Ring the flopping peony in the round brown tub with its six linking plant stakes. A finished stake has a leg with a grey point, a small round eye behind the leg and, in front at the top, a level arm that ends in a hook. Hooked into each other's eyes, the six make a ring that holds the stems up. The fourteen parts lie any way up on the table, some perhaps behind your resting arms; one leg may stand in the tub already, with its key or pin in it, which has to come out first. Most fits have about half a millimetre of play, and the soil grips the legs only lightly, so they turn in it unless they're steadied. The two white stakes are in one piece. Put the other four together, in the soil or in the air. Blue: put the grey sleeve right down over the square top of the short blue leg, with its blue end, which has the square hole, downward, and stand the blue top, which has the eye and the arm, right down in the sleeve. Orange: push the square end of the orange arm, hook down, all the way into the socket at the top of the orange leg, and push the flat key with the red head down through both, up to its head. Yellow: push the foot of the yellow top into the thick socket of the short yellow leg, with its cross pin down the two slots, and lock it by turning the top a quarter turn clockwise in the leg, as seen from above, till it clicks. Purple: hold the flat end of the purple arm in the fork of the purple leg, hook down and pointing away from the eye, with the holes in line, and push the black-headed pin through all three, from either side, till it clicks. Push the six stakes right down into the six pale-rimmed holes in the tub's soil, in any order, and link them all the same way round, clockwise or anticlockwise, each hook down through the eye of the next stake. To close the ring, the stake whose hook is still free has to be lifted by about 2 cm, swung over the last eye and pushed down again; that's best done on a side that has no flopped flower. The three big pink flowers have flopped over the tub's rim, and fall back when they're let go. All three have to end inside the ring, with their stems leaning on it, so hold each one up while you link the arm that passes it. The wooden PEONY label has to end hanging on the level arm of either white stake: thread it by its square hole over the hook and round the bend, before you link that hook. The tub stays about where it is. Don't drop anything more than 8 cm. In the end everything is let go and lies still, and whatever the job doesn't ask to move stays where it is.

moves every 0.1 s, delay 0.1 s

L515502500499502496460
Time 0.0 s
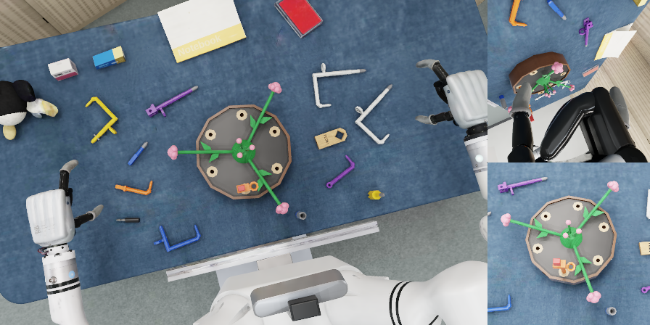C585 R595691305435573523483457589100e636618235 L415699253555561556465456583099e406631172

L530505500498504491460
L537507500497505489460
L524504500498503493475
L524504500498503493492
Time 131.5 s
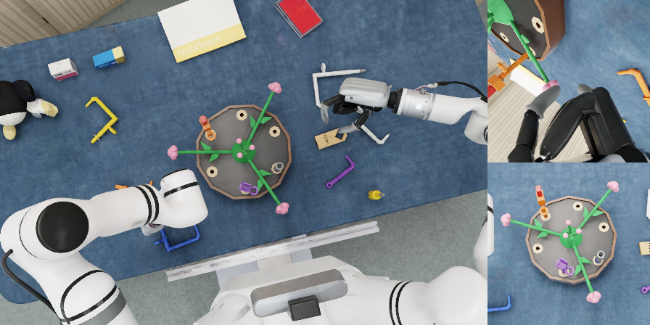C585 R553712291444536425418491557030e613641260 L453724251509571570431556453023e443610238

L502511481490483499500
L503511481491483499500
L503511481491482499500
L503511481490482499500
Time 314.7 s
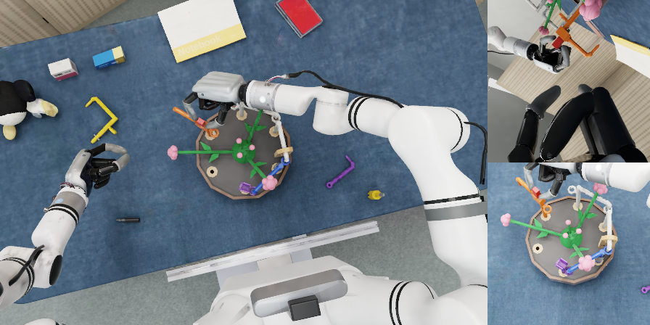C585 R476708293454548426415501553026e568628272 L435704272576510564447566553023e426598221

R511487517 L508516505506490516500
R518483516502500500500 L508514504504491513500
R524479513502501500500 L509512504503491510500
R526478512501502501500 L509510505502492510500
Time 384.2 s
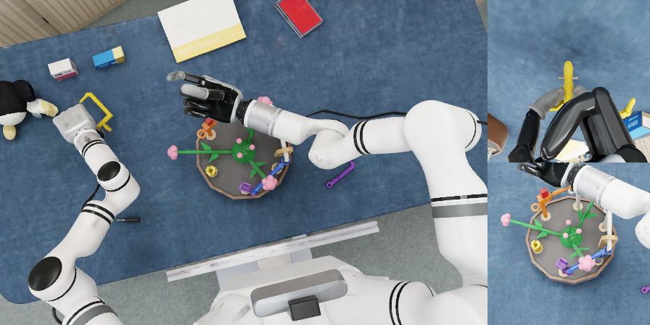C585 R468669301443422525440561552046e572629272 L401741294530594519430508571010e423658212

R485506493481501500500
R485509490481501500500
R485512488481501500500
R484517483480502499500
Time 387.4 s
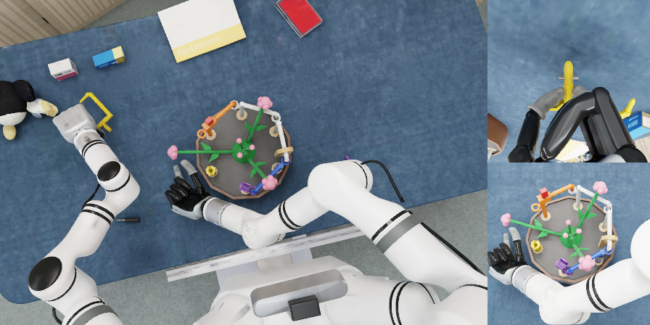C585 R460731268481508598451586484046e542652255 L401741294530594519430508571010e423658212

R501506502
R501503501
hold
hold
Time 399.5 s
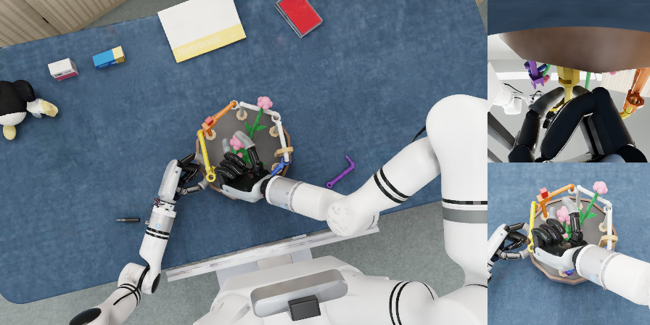C585 R494692279484508598450585485047e572617272 L479727266594472521478498597010e430676184

hold
hold
hold
hold
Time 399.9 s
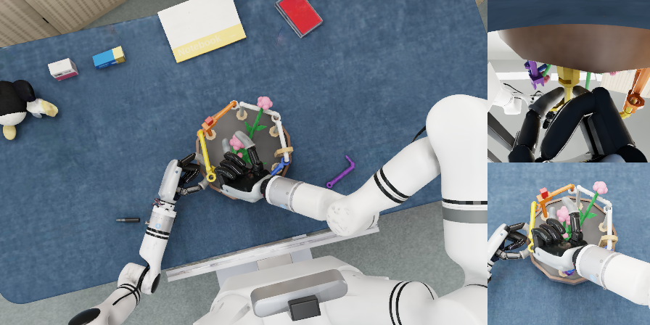C585 R494692279484508598450585485047e572617272 L480727266594472521478499598010e430676184

hold
L499500501499499499495
L499501500
L499502499
L500503499
L500504500
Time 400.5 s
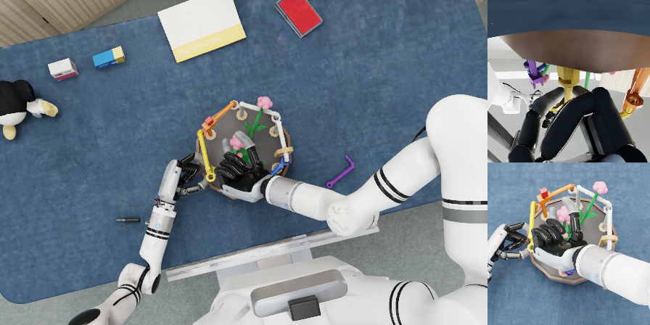C585 R494692279484508598450585485047e572617272 L479727266593472522477499597010e430676184

L500504500
L500503500
L500503500
L500504500
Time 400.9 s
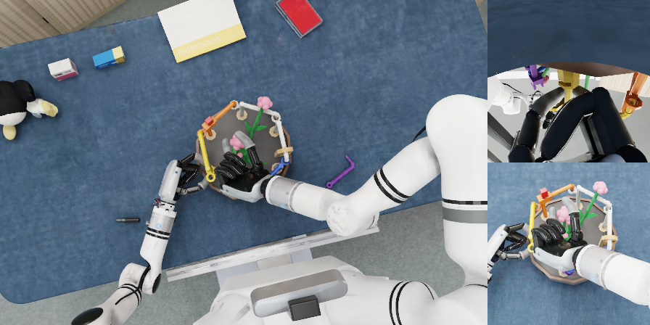C585 R494692279484508598450585485047e572617272 L479728266593472522477499597010e431677184

L500504500
L500504500
L500500500500500500495
hold
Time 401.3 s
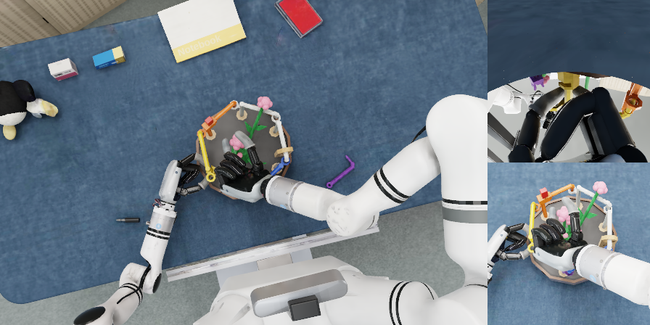C585 R494692279484508598450585485047e572617272 L479728266593471522477499597010e432677184

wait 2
R491502500
R482504499
R476505497
R476506497
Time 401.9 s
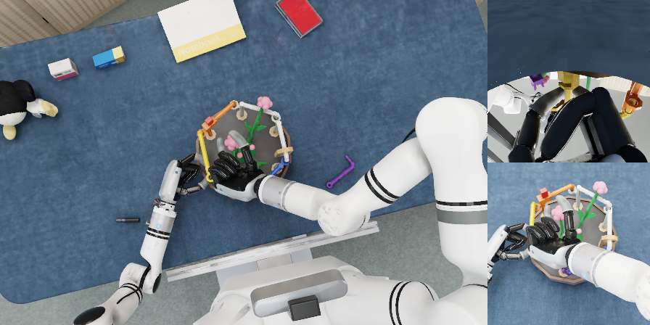C585 R490693279484508598450585485047e568617271 L479728266593471522477499597010e432677184

R477508497
R477509496
R477508497
R476506499
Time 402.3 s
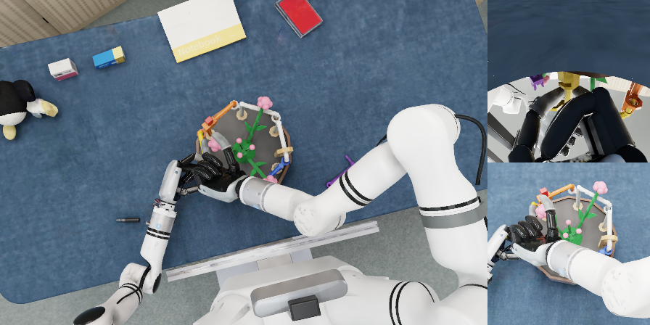C585 R481696279484508598450585485047e560620270 L479728266593471522477499597010e432677184

R478504500
R481503499
R485503499
R491502499
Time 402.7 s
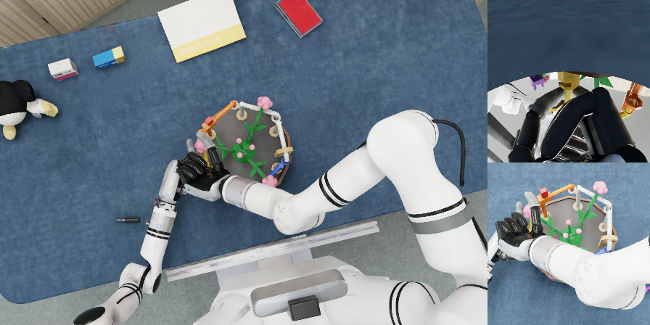C585 R473698280484508598450585485047e554621268 L479728266593471522477499597010e432677184

R492501499
R491501499
R491501498
R492502498
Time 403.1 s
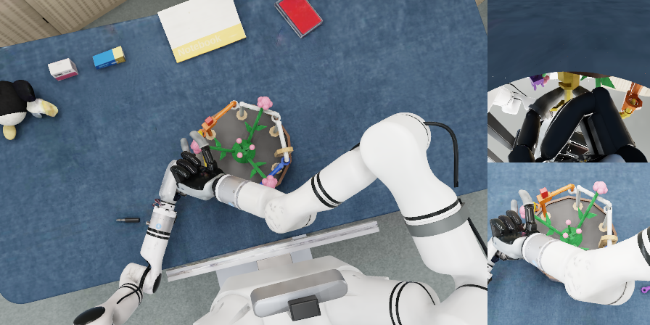C585 R470698280484508598450585485047e551621267 L479728266593471522477499597010e432677184

R492502498
R491501499
R494501498
R497501498e501504501
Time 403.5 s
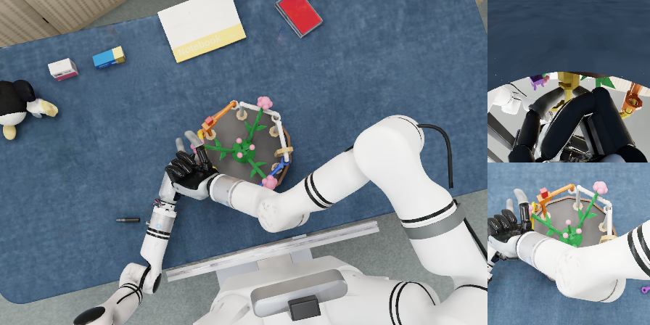C585 R467698280484508598450585485047e550621266 L479728266593471522477499597010e432677184

R499501498
hold
hold
hold
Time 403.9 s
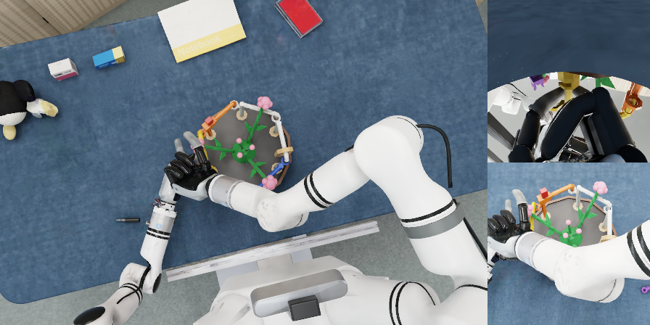C585 R467698280484508598450585485047e550622266 L479728266593471522477499597010e432677184

L500500500500500500536
L500500500500500500536
L500499500500500500520
L500498500501500500505
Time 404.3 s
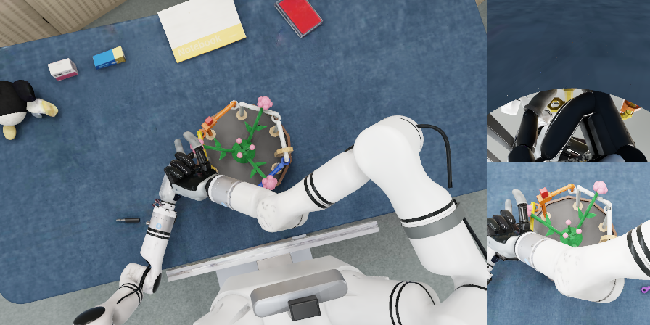C585 R466698280484508598450585485047e550622266 L479729266593472522477499597033e432677184

hold
hold
hold
hold
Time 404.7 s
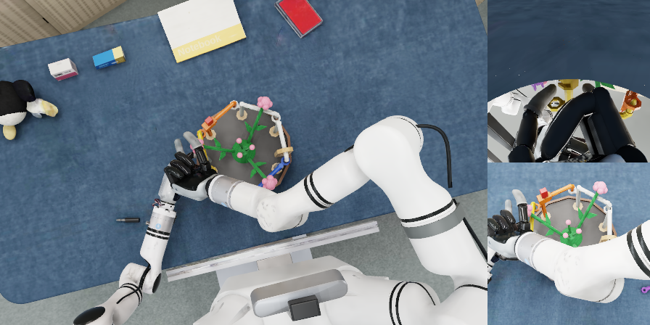C585 R466698280484508598450585485047e549621266 L479728266593472522477499597034e431677184

hold
R489494503500500499500 L494499498
R478488505500499497500 L487499497
R471481507500498497500 L480501496500502503500
R471480508501498497500 L479502496500504505500
R475482507501499497500 L481502497500504505500
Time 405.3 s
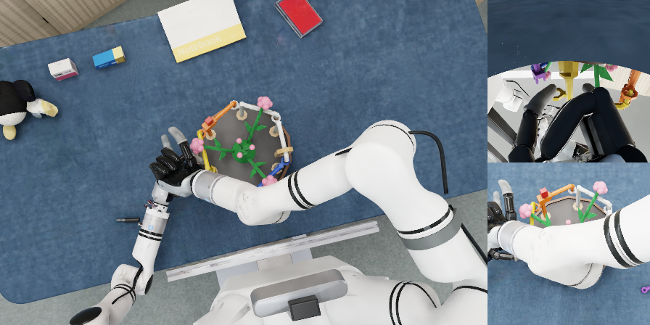C585 R458694282483508598454587484047e544614262 L474728264594472520479499598034e430676185

R490480511507496499500 L490504500500508509500
R502477517513493501500 L497505502500512513500
R517481519517493503500 L500506504500513515500
R525485516517493504500 L501507503500512515500
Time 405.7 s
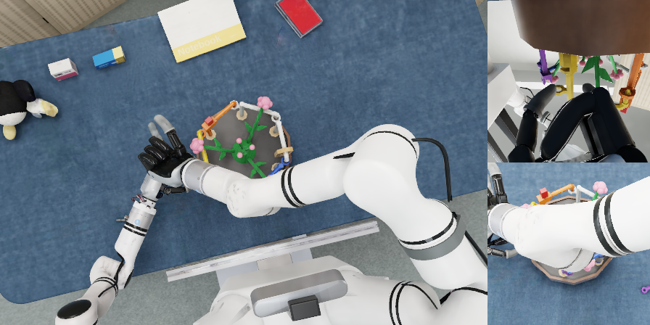C585 R455685287476496597455589493047e544609260 L470729265599486508492496600034e425671190

R529489514515493504500 L502507503500513514500
R527488514515493505500 L501507504500513514500
R530489513515494505500 L501506504501513515500
R533491513514494505500 L501506503501512514500
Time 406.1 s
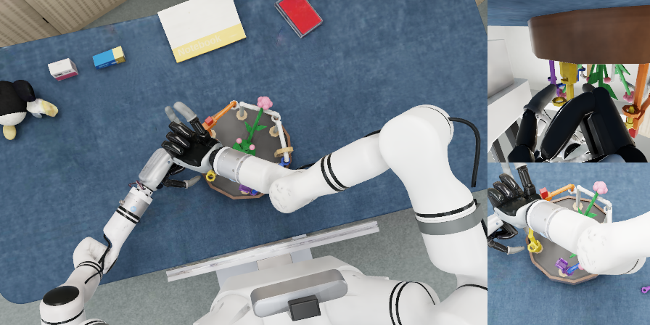C585 R466681293467472590449586508047e558617269 L471732266599506489511496599034e421665197

R521494509508497503500e534516508 L500504502500507509500
R522496507504498504500e536516505 L500504502500506508500
R528495506503497506500 L500505502500508510500
R532499508504497505500 L500504503500509510500
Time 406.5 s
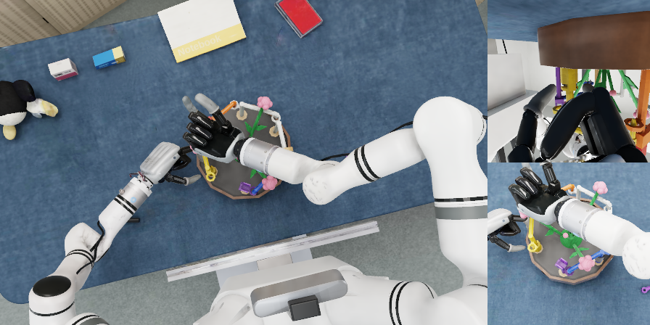C585 R477678297465460585443581515047e574624272 L472733267595520478523498597034e419660203

R532501506500498506500 L499503502500505505500
R534503503495499506500
R535503503494500506500
R534504502492500507500
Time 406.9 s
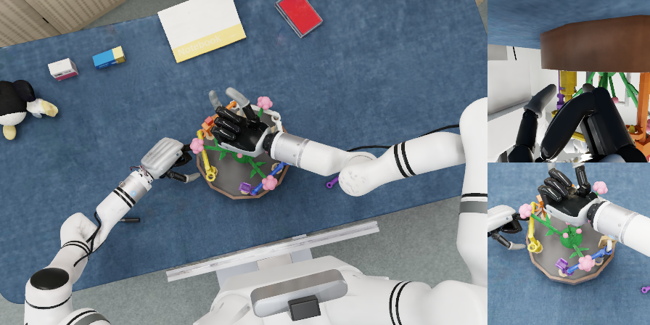C585 R491679300468460586436576512047e594631270 L472734268592526472529499596034e419657206

R535506501490501507500
R530506500491501505500
R530506499491501505500e544527463
R529505499491500506500e540526461
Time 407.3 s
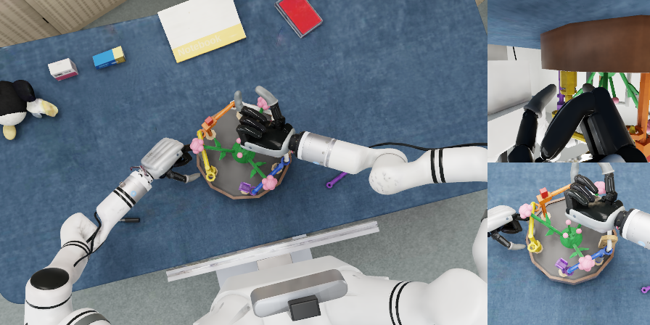C585 R504681301474470592428570502047e611638262 L472734268592526472529499596034e419657206

R521506500494500503500
R516503498499499501500e507487498
R525505500493501504500e504474504
R532507500488501506500
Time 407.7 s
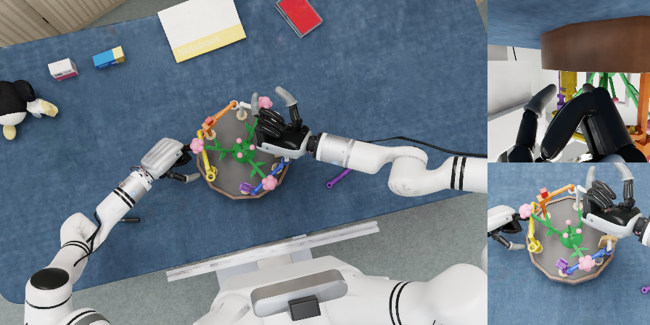C585 R514683301478481596423564495047e620640254 L472734268592526472529499596034e419657206

R523503499494500504500
R520504498493501504500
R524507499485503506500
R525509500484504505500
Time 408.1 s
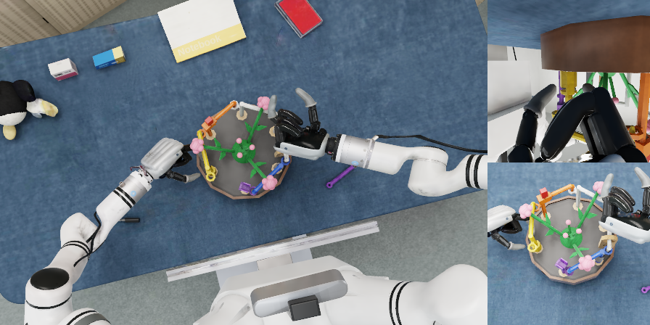C585 R524686301482496598418555487047e621632255 L472734268592526472529499596034e419657206

R521507499485504506500
R518508498485504506500
R518508498485504505500
R517508498484504505500e498487502
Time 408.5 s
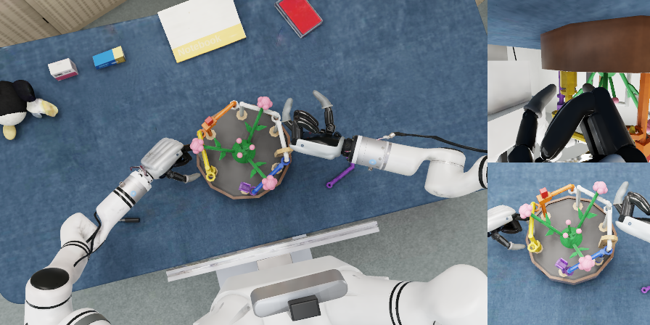C585 R533690301487518597412543480047e622627255 L472734268592526472529499596034e419657206

R516508499484504505500e497487503
R515507499484504505500
R515507499484505504500
R508504499491502502500
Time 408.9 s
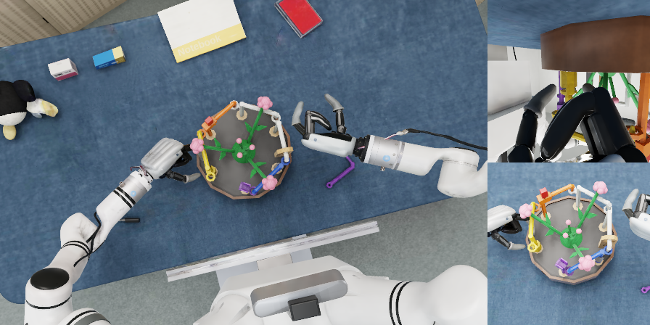C585 R539693300492542590408531477047e622623255 L472734268592526472529499596034e419657206

R507503499493502502500
R508505499490503503500
R509505499490503503500
R506502500495501501500
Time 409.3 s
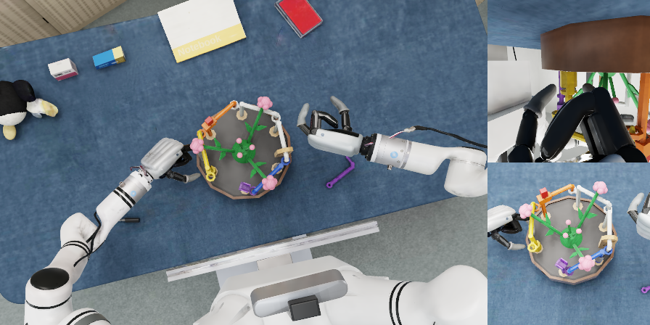C585 R543695299493554584405523477047e622621255 L472734268592526472529499596034e419657206

R505502500496500501500
R505503499494501502500
R506503499493502502500
R506503499493502502500
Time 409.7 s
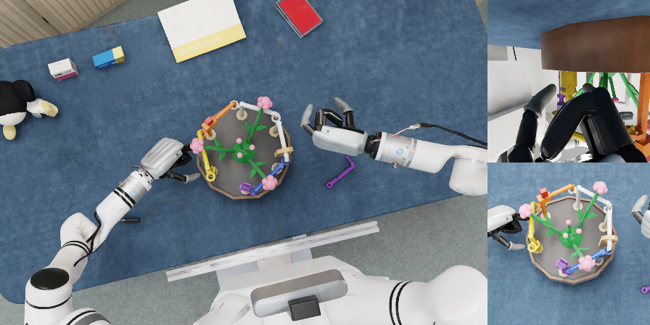C585 R545697299493562578404518478047e622620255 L472734268592526472529499596034e419657206

R506502500495501501500
R503501500
hold
hold
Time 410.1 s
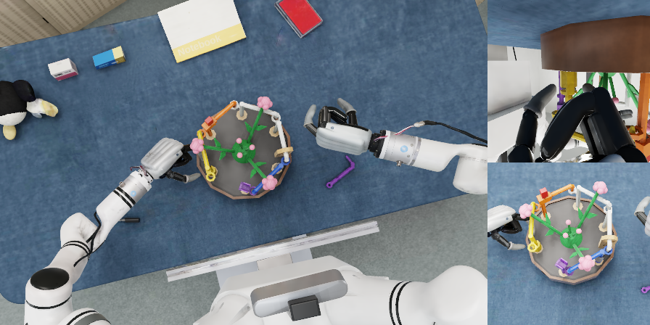C585 R546697299494566575404515478047e622620255 L472734268592526472529499596034e419657206

hold
L503500499
L506501498
L505501498499500500500
L504502499
